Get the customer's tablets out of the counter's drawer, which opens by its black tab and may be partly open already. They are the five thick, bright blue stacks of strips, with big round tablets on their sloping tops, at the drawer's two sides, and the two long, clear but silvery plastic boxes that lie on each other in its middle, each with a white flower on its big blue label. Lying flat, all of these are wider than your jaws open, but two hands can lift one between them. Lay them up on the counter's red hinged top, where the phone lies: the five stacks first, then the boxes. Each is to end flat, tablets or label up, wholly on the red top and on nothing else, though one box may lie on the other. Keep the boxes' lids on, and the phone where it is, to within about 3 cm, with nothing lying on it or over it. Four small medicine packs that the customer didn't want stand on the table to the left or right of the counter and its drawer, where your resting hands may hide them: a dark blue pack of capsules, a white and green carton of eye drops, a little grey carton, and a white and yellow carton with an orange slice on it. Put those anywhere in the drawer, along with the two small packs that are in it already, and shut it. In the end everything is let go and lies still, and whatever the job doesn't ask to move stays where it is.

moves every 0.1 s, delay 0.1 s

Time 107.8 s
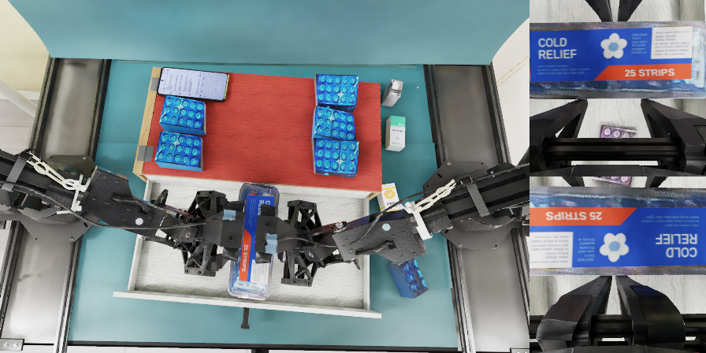C574 R510676263451587506507497600000 L485675269553585494488501401063

R488486504500500505500 L505495500
R488486504500500505500 L505495500
R489487504499501504500 L505495500
R489487504499501504500 L505495500
R488487504499501505500 L505496500
R488487505500500505500 L505496500
R488487505500500505500 L505496500
R488487504499500505500 L505496500
R488487504499500505500 L504496500
R488487504499501505500 L505496500
R488475505499500505500 L505484500
R488464505500500505500 L505473500
R489456519500500505500 L505464514
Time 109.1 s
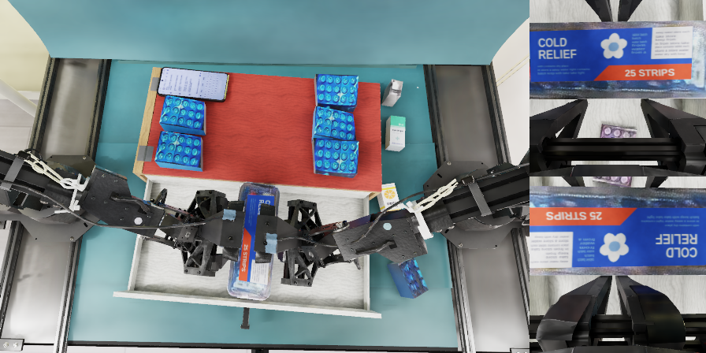C574 R510674263451587506507497600000 L485673269553585494488501401063

R490454533499500505500 L506462528
R491466546499501504500 L507474539
R491479550499502504500 L508486544499497498500
R491486546499502504500 L508494540499497498500
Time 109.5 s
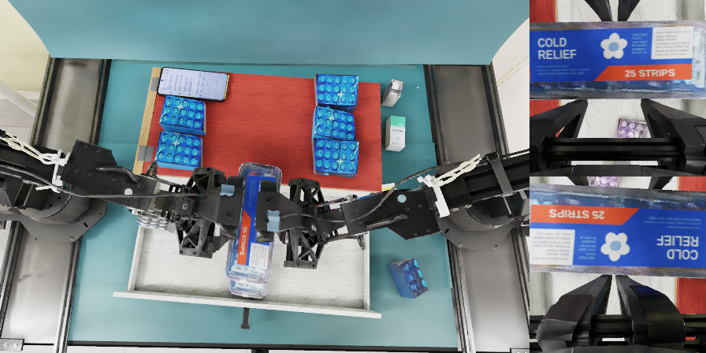C574 R510664272451587505505498600000 L485663278552585494487502401063

R492489546500502505500 L509496540499498498500
R492489547500501506500 L509496541499498498500
R491490544500501506500 L509496538498498497500
R492489543499501506500 L509497537498498497500
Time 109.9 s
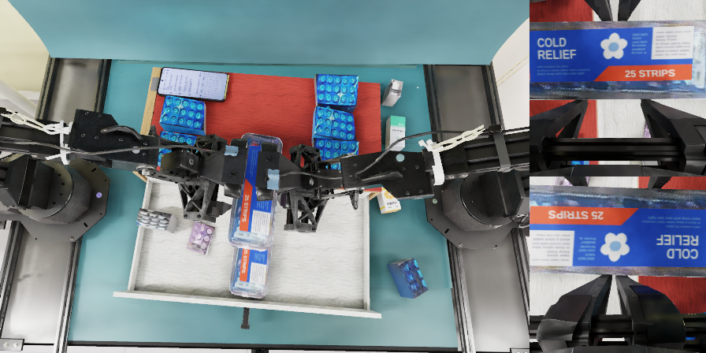C574 R511664287451587505506497600000 L486663293552585495488502401063

R493491542499500505500 L510498536498498498500
R493492540499500505500 L511498534498499498500
R493493539499501505500 L510501533
R493495538499501505500 L510503533
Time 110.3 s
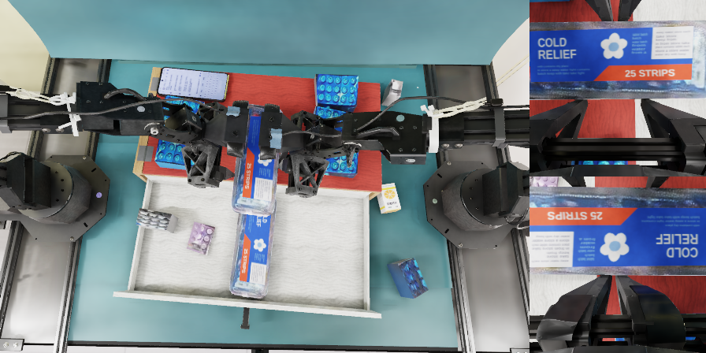C574 R512663303451587505506497600000 L487662309553585496489503401063

R491497536499500505500 L509504531
R491498537499500505500 L508506531
R491499537499500504500 L508507531
R490499531500500504500 L508508525497499500500
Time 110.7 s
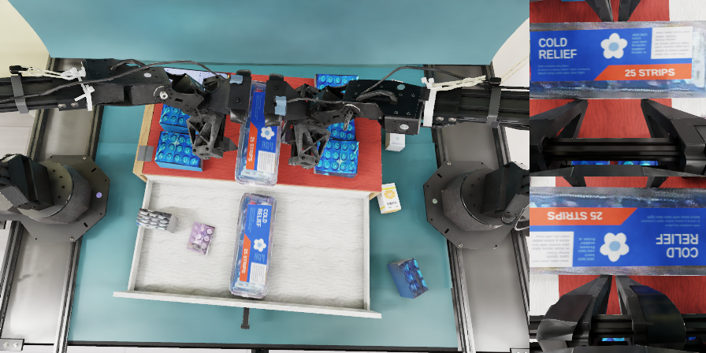C574 R513664317450586505506497600000 L488663323554584497489503401063

R490503522500500503500 L507512515
R490507512499500504500 L506517507
R490510505499500504500 L505519499
R491511500499500504500 L504520494
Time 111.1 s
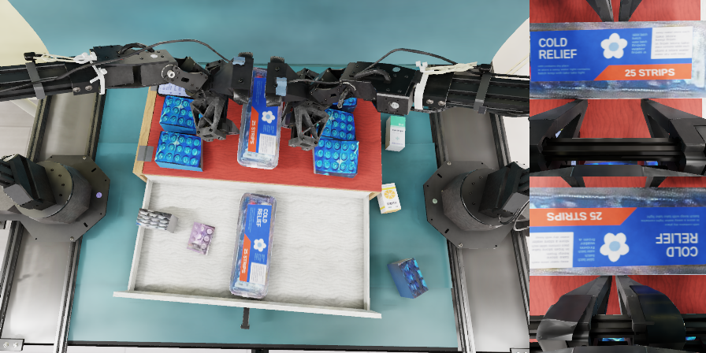C574 R513667326449586506507497600000 L489666332553585497490503401063

R492511495499499503500 L504519489
R492509493499499503500 L504519487
R493507493 L502517487
R494505493 L502513488
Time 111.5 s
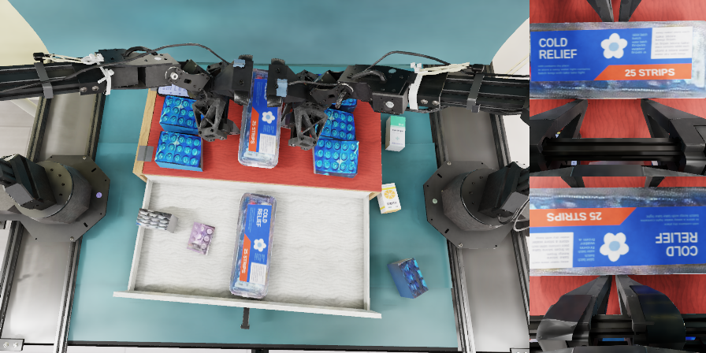C574 R513671327449586506507497600000 L489670333554584497490503401063

R497503493 L499511488
R499501493 L496510488
R504498494 L490508489
R510496494 L485505491
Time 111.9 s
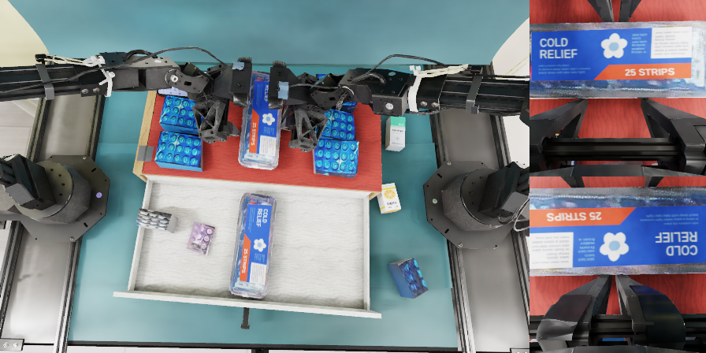C574 R514673327447585506507497600000 L488671333555584497490503400063

R511489494 L485497492
R510486496 L485492493
R506479490 L488486487498500502500
R505476485 L490482481498499502500
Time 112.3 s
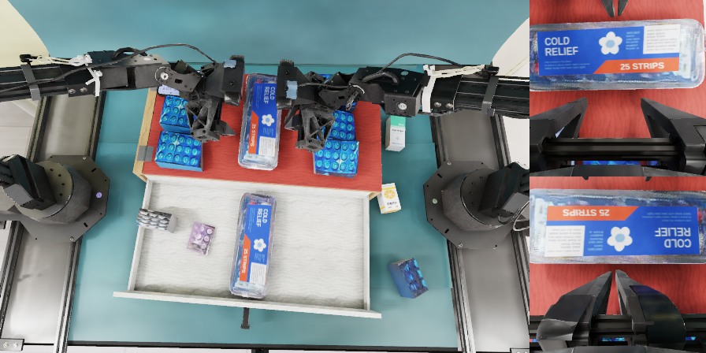C574 R516668325446584506506497600000 L485667332556583497490503401063

R502482473 L492490467498500502500
R497489461 L495498455498502502500
R496496455 L494506449498502503500
R498501453 L493510449498502503500
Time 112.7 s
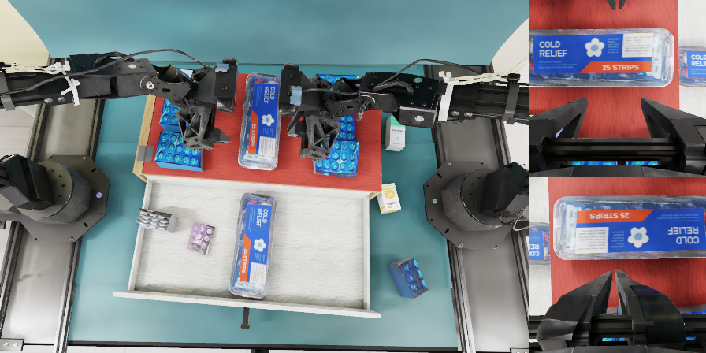C574 R517662317446584506507498600000 L484661323556583498492503400063

R499502455 L492511451498502503500
R500503455 L492511451498502503500
R501503470 L493511466498501503500
R501505470 L493512466499501503500
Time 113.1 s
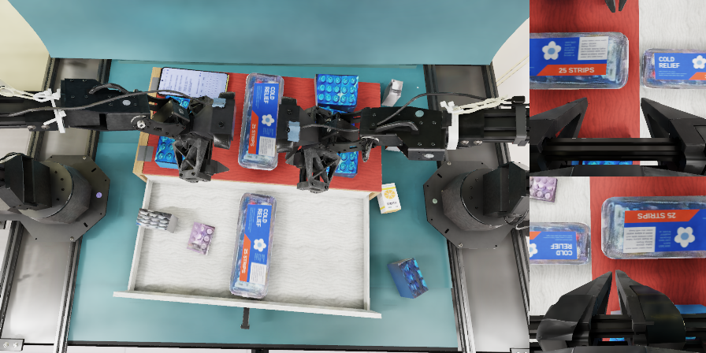C574 R515662302446584505506498600000 L484660308557582496490502400063

R500507467 L492514464499500503500
R500508457 L492516454499502503500
R500513455 L492521453500503504500
R501519458 L491525455500502504500
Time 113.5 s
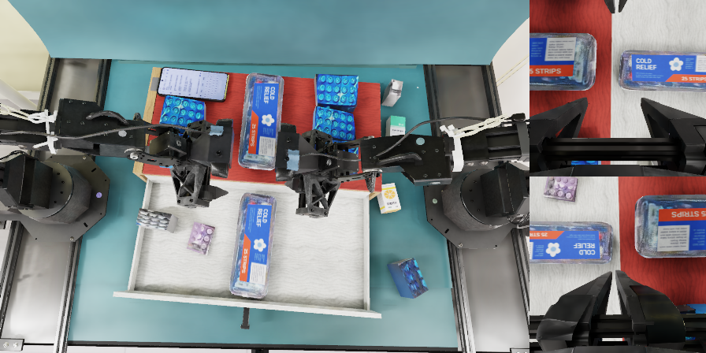C574 R515662290445584505507498600000 L483662296557582496492501400063

R500523460 L491529458500502504500
R501519474 L491526472500502504500
R502520476 L490528475501502504500
R502522478 L491529476501500505500
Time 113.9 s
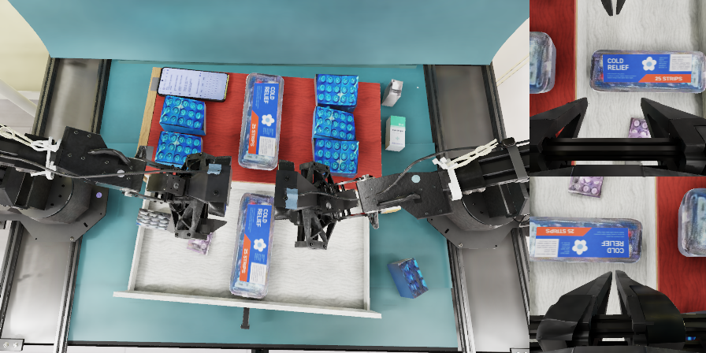C574 R514667278445583505507498600000 L483665284558581495491501400063

R502523476 L490530473501502505500
R502521476 L490528476501503505500
R502518482 L490526481501501504500
R503516486 L490523485501501504500
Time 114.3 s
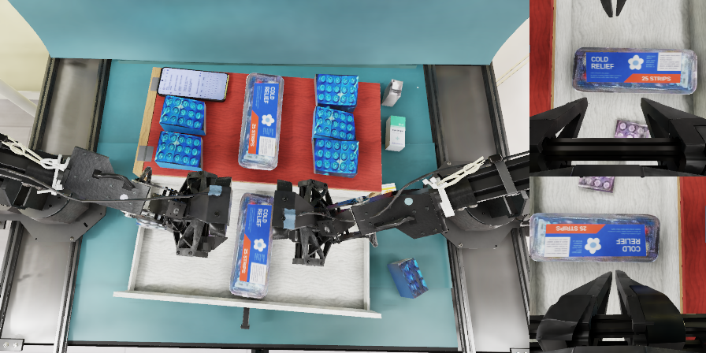C574 R513672271445584505507499600000 L483670276558581495491500400063

R503514488 L490521487501501505500
R503513490 L490521490501501505500
R503513491 L491520491501501504500
R503512491 L490520491501501504500
